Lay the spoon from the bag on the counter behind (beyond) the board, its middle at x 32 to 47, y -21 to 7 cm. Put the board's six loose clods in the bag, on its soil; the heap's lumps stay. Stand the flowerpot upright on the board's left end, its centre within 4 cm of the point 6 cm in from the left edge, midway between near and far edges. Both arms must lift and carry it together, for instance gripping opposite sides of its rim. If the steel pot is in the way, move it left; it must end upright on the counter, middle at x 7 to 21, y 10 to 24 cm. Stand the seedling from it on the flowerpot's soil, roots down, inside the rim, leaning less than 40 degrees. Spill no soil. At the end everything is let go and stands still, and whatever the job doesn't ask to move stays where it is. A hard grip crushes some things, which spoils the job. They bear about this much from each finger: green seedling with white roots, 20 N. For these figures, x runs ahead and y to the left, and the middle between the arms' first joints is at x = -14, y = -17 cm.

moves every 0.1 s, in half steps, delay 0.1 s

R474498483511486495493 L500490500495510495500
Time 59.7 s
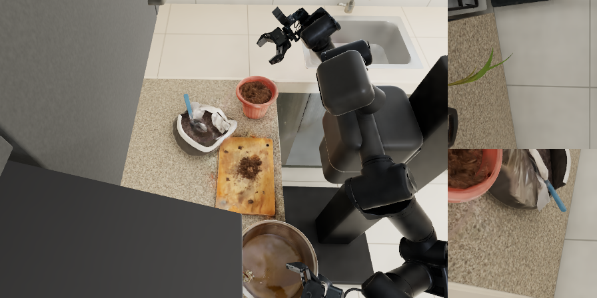C557 R535715498425559469463502593107e626727485 L530711285412526540541500591107e644722306

R449496466523470491493 L500480502490520490500
R425494447531454485483 L500472498482528485500
R411492440537446482487 L500468498480532482500
R404492435541442481481 L497474497477532480487
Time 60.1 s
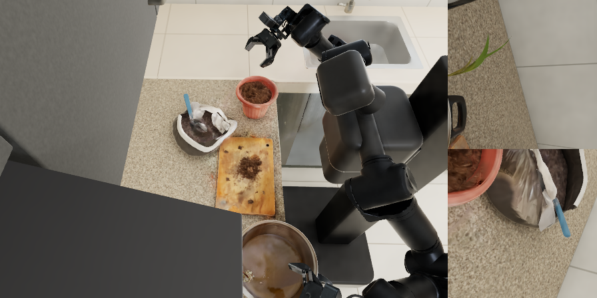C557 R524714491438570464443491581094e618718498 L530707285422536551556503583107e641716294

R402490436543442482488e378368605 L497482497477534480487
R402488438543442482482e369346582 L495490497477534480475
R414486445536450486487 L493492497477534480481
R439484475527470492492 L496496499487520488488
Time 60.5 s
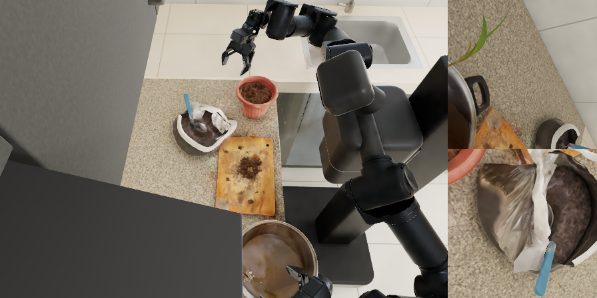C557 R505714477464586465413483547072e595694517 L530703285442555561575506566086e635704278

R452482486520478498487 L495496497487518488481
R449482481521474495489 L500498498492514492484
R426480461531462491492e374504458 L494494499488520490488
R405476441538446487487 L496496499484528483481
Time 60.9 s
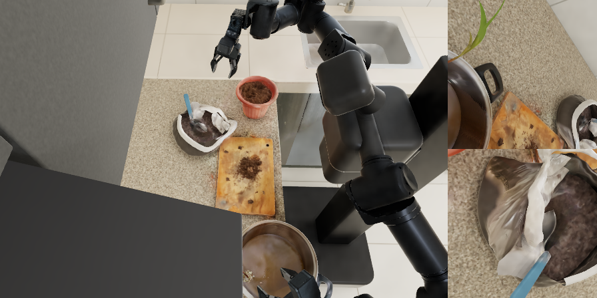C557 R495713473476594474405483527058e578681517 L529703285455564563584505554066e629695270

R394478427544438484489e334488418 L492492500480534482484
R386480421538444485491 L493494497482526485481e462438467
R383480426532454489500 L495496497487520488488e472446477
R405486439525466492500 L499500496494510491493
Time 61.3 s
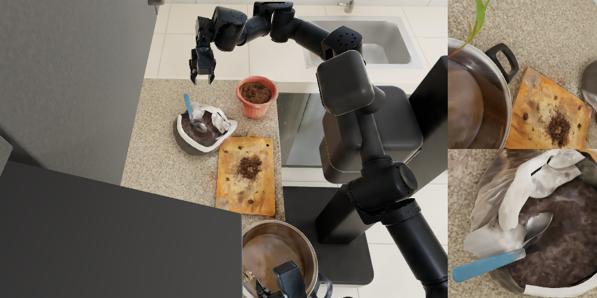C557 R475712460495600494401494484045e551680503 L528701285475575561593501536045e622686264

R426488453520474496500
R460492476510488498500
R488496490
hold
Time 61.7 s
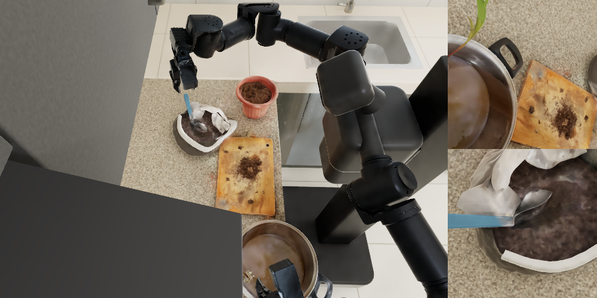C557 R463711453498600505405499469044e538673490 L528701285479577561594500533041e620682262

hold
hold
R499540506
R498580511
R505600513
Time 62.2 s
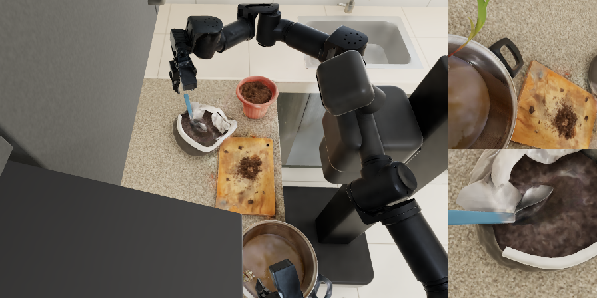C557 R462715453496600505405498470044e538674491 L528701285479577561594499533041e620682262

R506596509e508518507
R505582505e505508503
R504568507
R501536504502500498460
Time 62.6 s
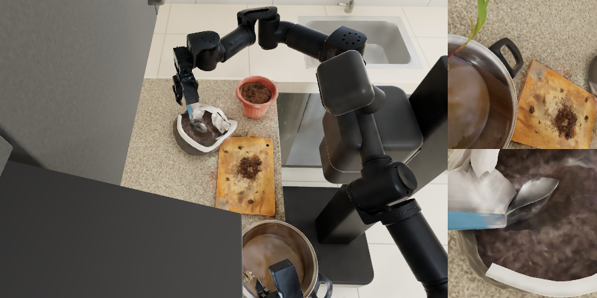C557 R463732454497600505405499469044e540679492 L528701285479577561594499533041e620682262

R502516502502500498460
R502502498500500500468
R502502500500500500483
R500502500500500500483
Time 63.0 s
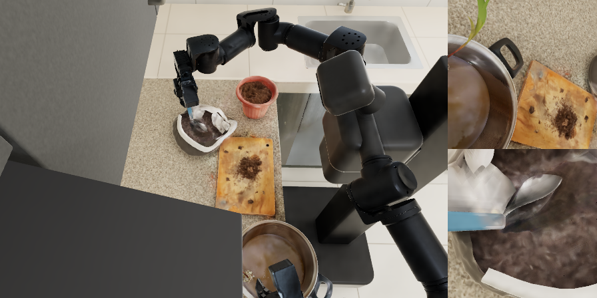C557 R463735455498600505405500470018e540680491 L528701285479577561594499533041e620682262

R500502502500500500483
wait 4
R500466490
R502430479498502498490
R495408431482514502490
R493410395468526503490
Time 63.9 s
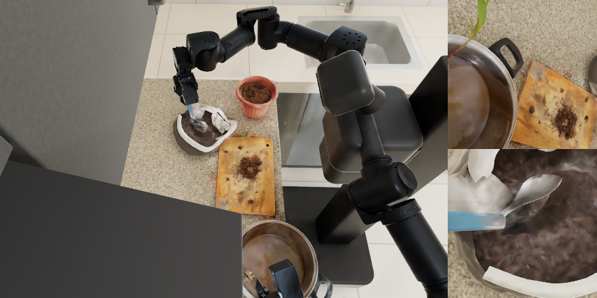C557 R464728452500600503404501473018e539678490 L528701285479577561594499533041e620682262

R497448366466528502490
R499482357466530502490e469502445
R504516352465528500490e472522441
R504530360467528499490
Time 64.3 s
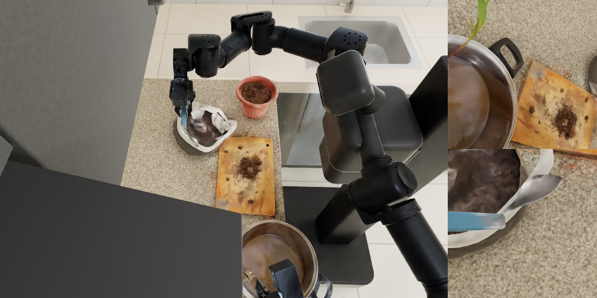C557 R463720426496598479400495496018e533678481 L528701285479577561594499533041e620682262

R506546359465528498490
R508558359464528496490
R511568364464528496490
R512576368464528496490
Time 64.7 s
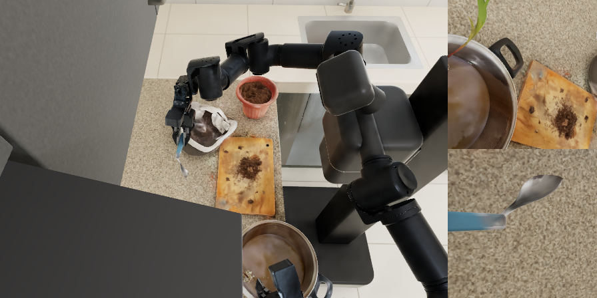C557 R462729399488590458402496519018e531691467 L528701285479577561594499533041e620682262

R514586380472520494490
R517590390482510494490
R511578422491504496490
R509564447497500495490
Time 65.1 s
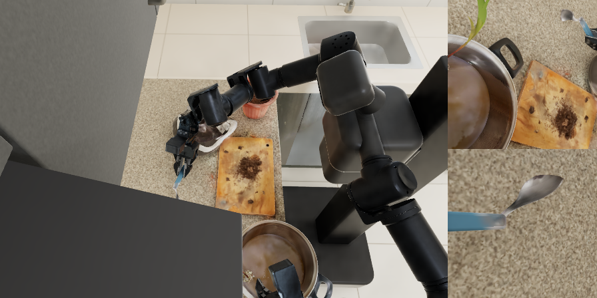C557 R463746377483582446405501532018e535706452 L528701285479577561594499533041e620682262

R503552469
R502548473
R503530485500500500525
R505510493500500500525
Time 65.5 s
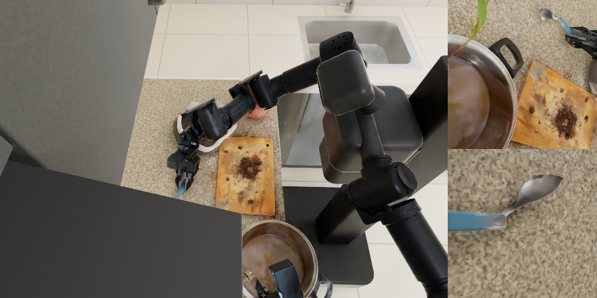C557 R463756371484582446405502532019e537710446 L528701285479577561594499533041e620682262

R501498496498500500521
R500498498500500500506
Re495492505
hold
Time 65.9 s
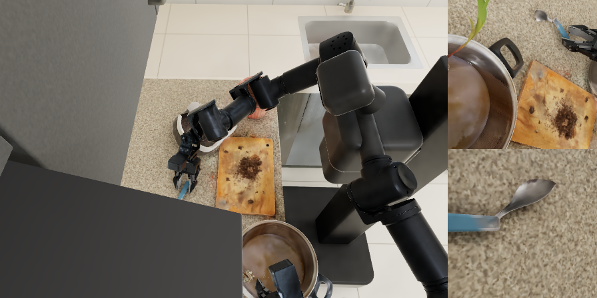C557 R464757370484582445405503532042e537711445 L528701285479577561594499533041e620682262

R497496503
hold
hold
hold
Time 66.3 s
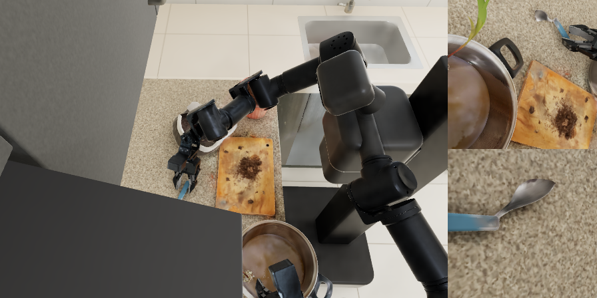C557 R464757370483582446405502532042e537710446 L528701285479577561594499533041e620682262

hold
hold
R512474516
R525446531
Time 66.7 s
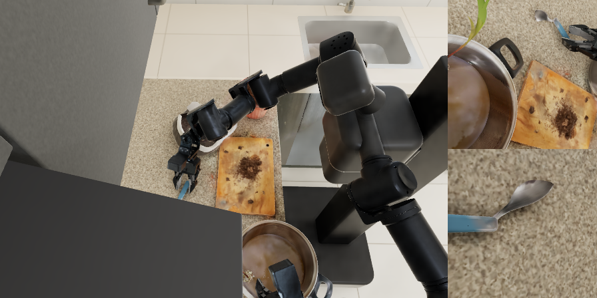C557 R464756371484582446405502532042e536709447 L528701285479577561594499533041e620682262

R548424549508490500500
R565416563518482500500
R571418570528478504500
R576422573534474505500
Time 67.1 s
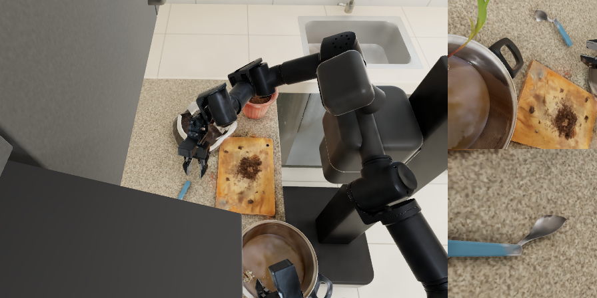C557 R476742381490587452403502525042e534703458 L528701285479577561594499533041e620682262

R580428574535472502500
R578430577536472504500
R581432578536472504500
R583432578535472502500
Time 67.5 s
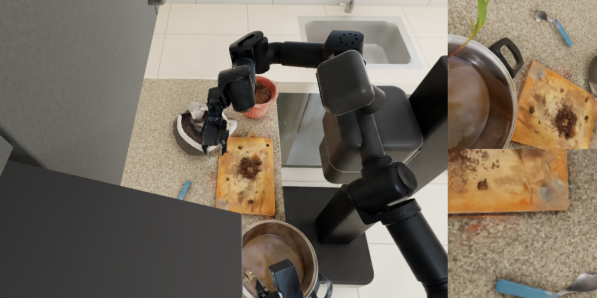C557 R494729396499596473400500505042e531684471 L528701285479577561594499533041e620682262

R575430580536474506500
R578426583537474508500e521350532
R559442565524482507500
R541460546511490506500
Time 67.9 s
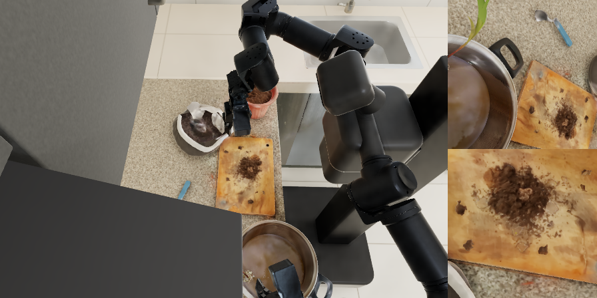C557 R512718411502600496401501487042e532658479 L528701285479577561594499533041e620682262

R522480524505496503500
R504492507
hold
hold
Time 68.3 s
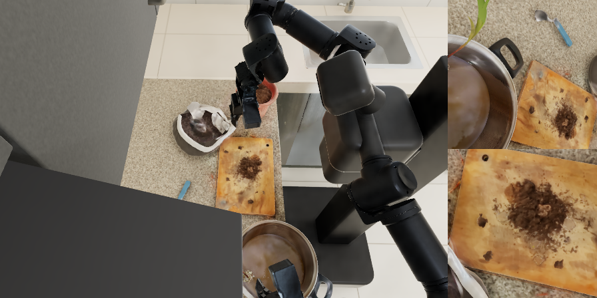C557 R516714415500600500401500484042e535651482 L528701285479577561594499533041e620682262

hold
R500532502500488500500
R501564504500476500500
R507602513502462498500
R507622515502448498500
